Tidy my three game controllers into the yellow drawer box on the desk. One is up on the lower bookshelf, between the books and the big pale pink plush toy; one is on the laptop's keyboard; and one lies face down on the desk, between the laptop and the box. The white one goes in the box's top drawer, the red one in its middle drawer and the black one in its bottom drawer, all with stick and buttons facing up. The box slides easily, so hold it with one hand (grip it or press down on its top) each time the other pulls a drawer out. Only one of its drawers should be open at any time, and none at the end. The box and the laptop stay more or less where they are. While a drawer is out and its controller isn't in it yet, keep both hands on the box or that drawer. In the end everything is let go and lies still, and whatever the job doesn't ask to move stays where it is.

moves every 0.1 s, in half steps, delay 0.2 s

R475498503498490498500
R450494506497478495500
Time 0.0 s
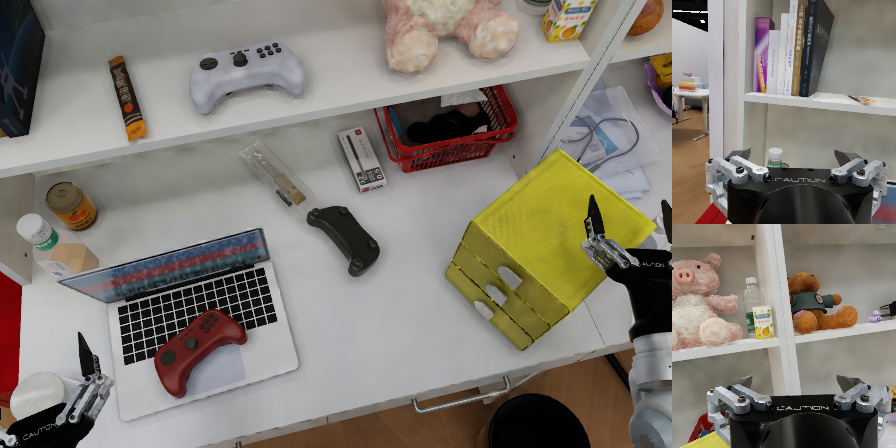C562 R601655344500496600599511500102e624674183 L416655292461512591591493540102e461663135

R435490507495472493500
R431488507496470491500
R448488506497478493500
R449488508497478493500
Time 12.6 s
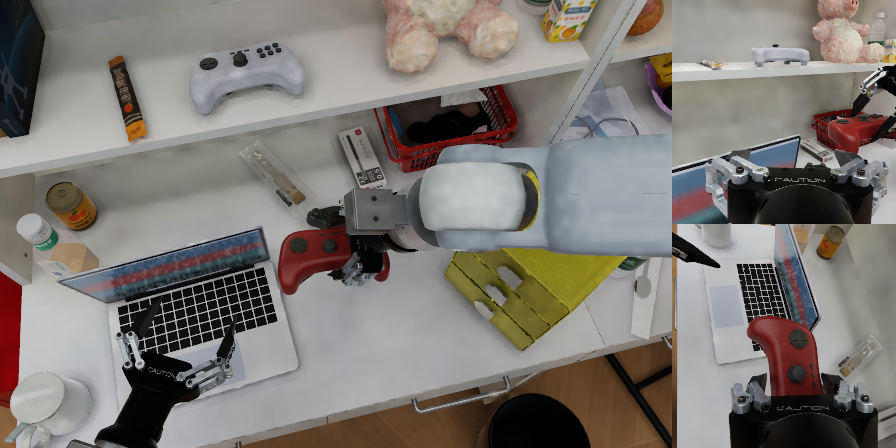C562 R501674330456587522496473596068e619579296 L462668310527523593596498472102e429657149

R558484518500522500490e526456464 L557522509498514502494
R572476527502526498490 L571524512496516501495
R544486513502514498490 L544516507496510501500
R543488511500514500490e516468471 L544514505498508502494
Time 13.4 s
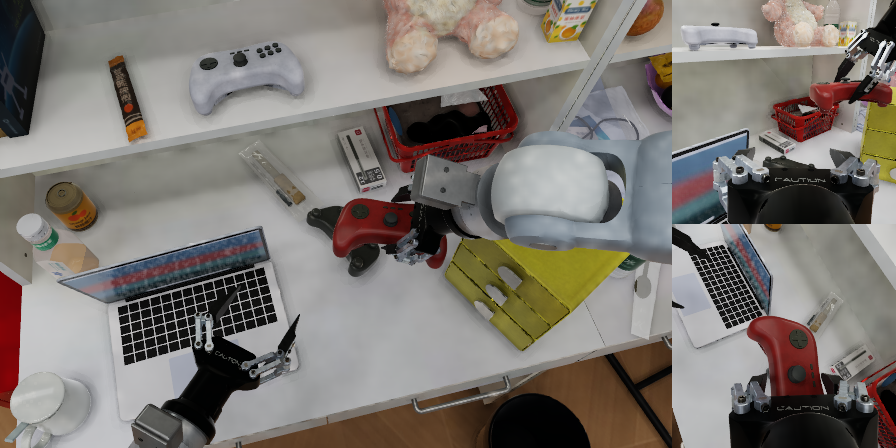C562 R523667337464587534523473594068e629567284 L484675313542527586590500456092e423662161

R560492508500522500490e516468460 L558518506498508502495
R575490513502526498490 L572526506496510501500
R546496505502514498490 L544514505498506500500
R545496501500514498490e510478471 L542514502498506500495
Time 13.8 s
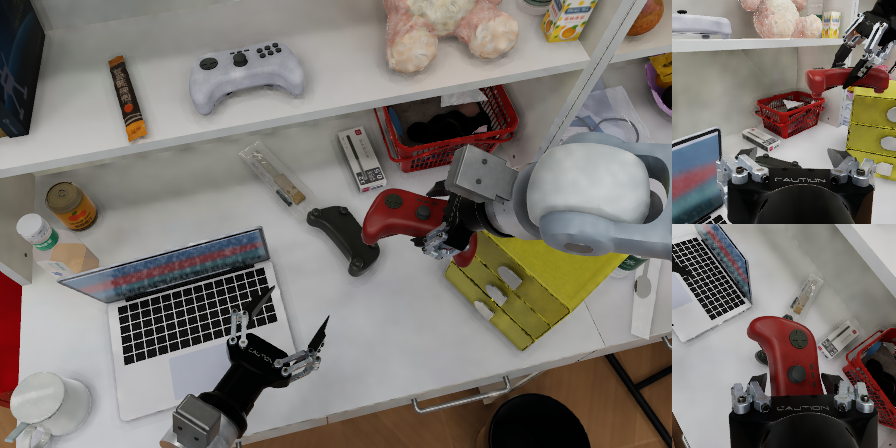C562 R534666338469587538536473589068e634564277 L495679314547529583587500451087e423666167

R561496502500522500490e512474462 L556520505498508502495e503520537
R574494507502526498490 L572522506498512502500e505526546
R546498503500514498490 L544516503498508502500
R543500500500514500490 L544516503498506500494
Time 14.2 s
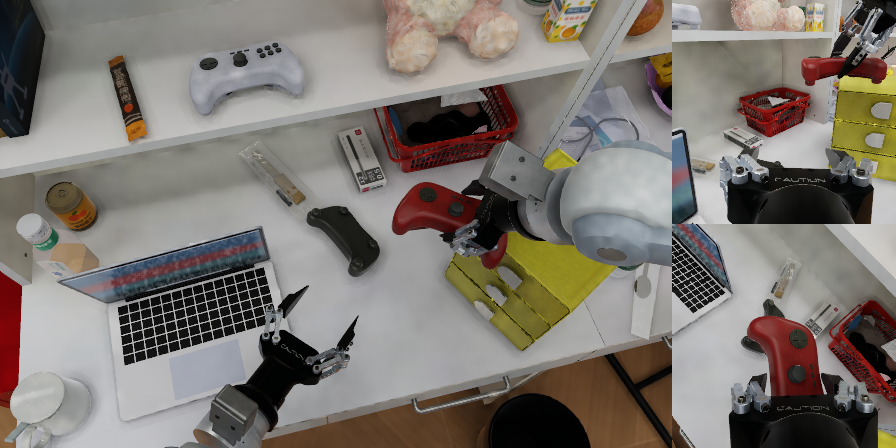C562 R545665339475587543548473583068e638561270 L505683315551531580585500447083e425671173

R561498500500522500490e510476461 L558520506498508502494
R574500499500526500490e507470453 L571524504496510501500e513526547
R548498504502514498490 L542514504498506500500e500508533
R547500499500514498490 L544516503498506502495
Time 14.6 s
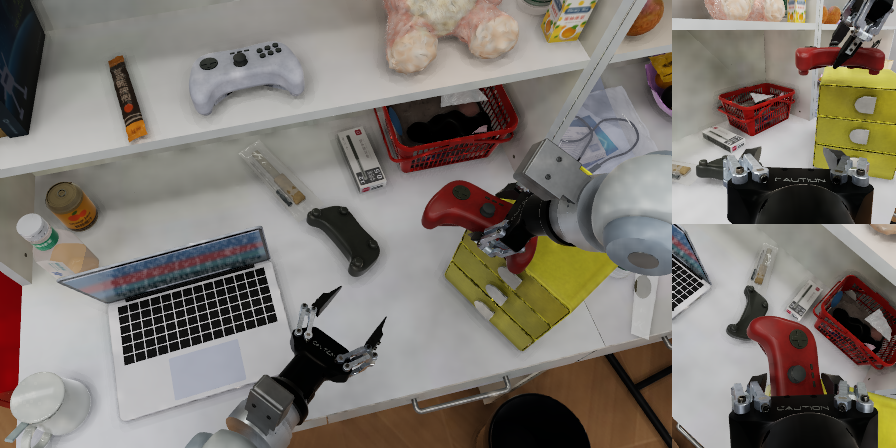C562 R556665339480587545559474576068e642560264 L516686315555533577581500442077e428676180

R561500500500522500490e501476464 L556522505497508504495
R573498500500526500490e498470457 L573522504498512502500
R551498502501514496490 L542516502498508500500
R538500502500512498490 L544516503498506500494
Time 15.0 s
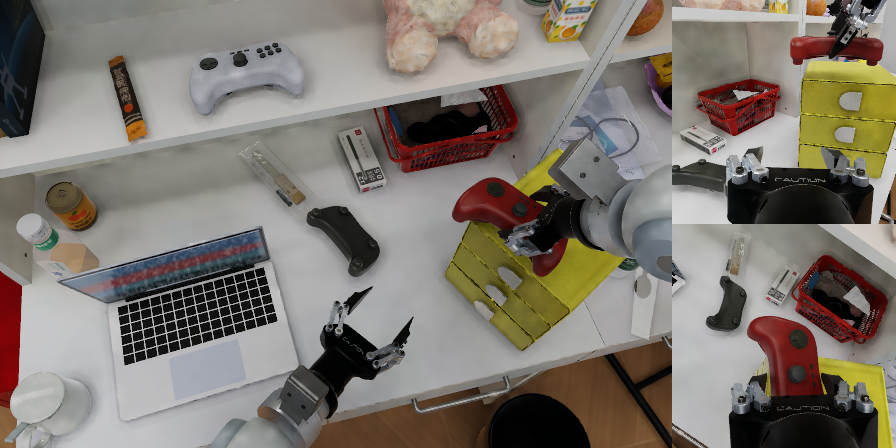C562 R567665339487587548569474567068e643557258 L527690316559535573578500438073e430680188

R545500501500514500490e483468474 L558520506498508502494e511512547
R553500500500518500490e476458469 L573524504498510502500e515514558
R538498502501512496490 L542518504498506502500
R514500501 L544518503498508502495
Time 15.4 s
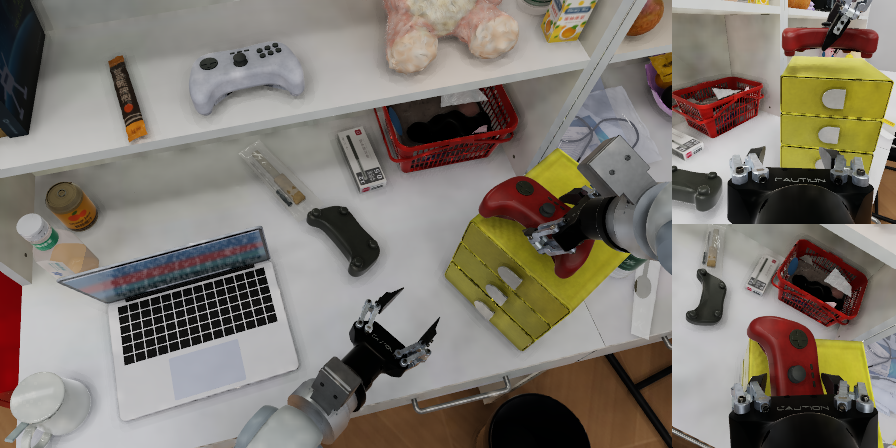C562 R576665339492587549576474560068e642552253 L538693317562536569575499433068e434683195

Re463464493 L552518506497508504495
Re455456493 L556520503498508502500
R508498502 L547516501498506502500e509504538
R506500499 L524512501e494496529
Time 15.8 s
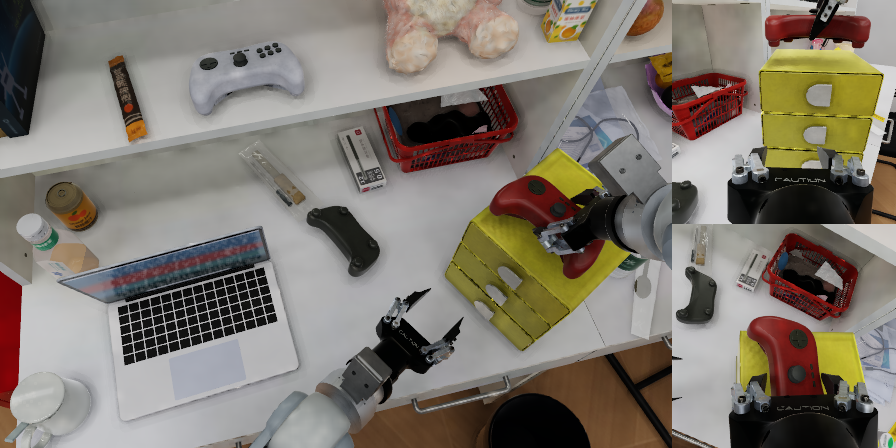C562 R578665339494587549578473557068e637547251 L548697318565538566571499430063e437685202

Re477480493 L520508502500504500500
Re471474494 L520510502500504500500
R504498501 L522510502
L520506502498504502500
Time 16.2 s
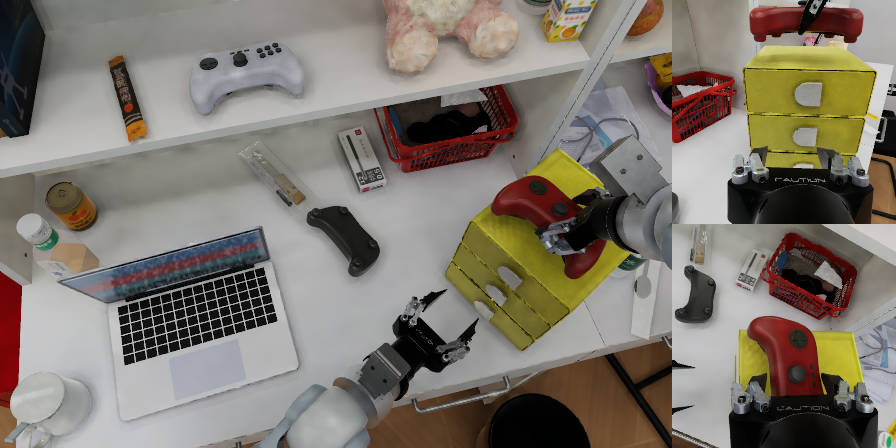C562 R579665339494587549578473557068e633543251 L553699318567539563569499428063e438686207

L516506501e493492527
Re484488497 L514504503e488490528
Re482486496 L514508501
R504498501 L515508499500504500500
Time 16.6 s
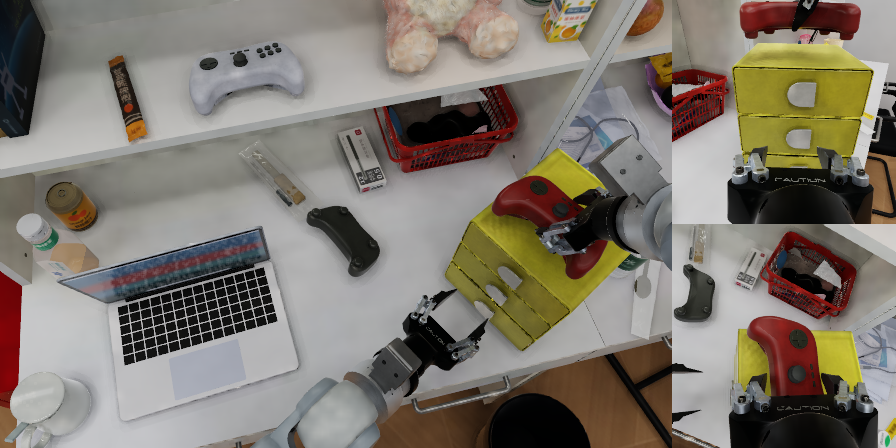C562 R579665339494587549577473557068e630541251 L557700319568539562568498426063e439686211

L510502500
L504502503
Le494496511
Le494494509
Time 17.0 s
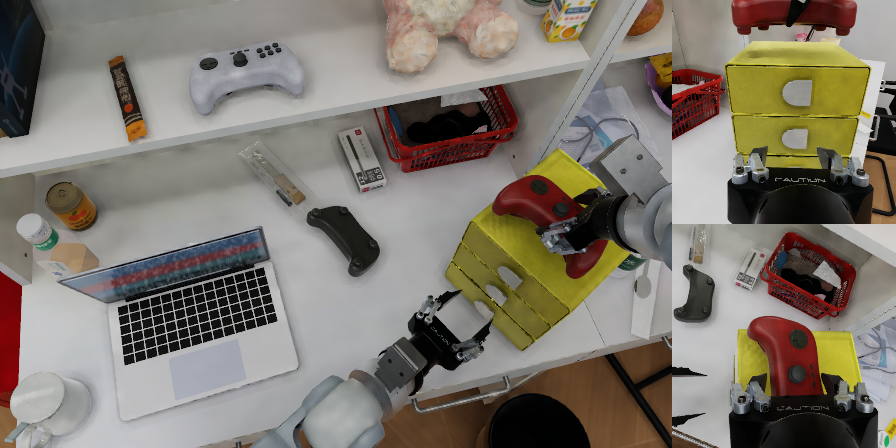C562 R579665339495587549577473557068e629540250 L559701319569539561566498425063e439685214

hold
hold
hold
L513514509
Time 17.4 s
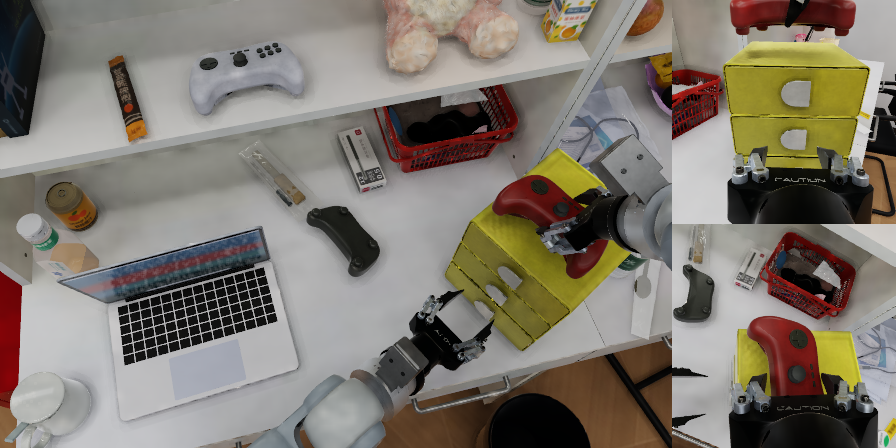C562 R579665339495587549577473557068e629540250 L560701319569539560566498425063e439685215

L525526515
R500512498 L534524521
R499522496 L532514525e521502539
R500532492 L528504524e514496542
R500534492 L525502519
